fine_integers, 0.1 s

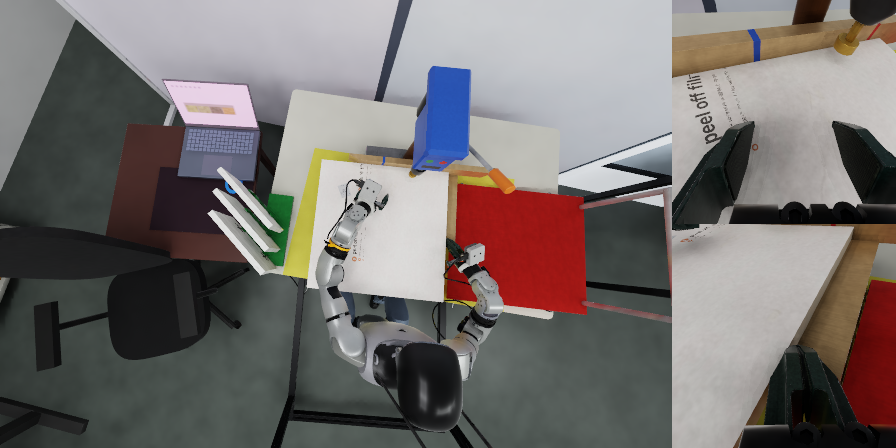R 325 -173 109, 77 46 -44, 47 -88 -10, 0. L 457 84 142, 71 -45 -54, -42 -89 18, 61. Camera 234 196 884, 13 2 -99, 12 -99 0
32450,-17283,10883,-23574,-5103,-14208,0,45714,8415,14192,24392,-4255,12571,6084

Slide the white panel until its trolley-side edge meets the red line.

32338,-13424,10964,-22974,-5548,-13749,0,45928,8018,14607,24382,-4294,12720,6016
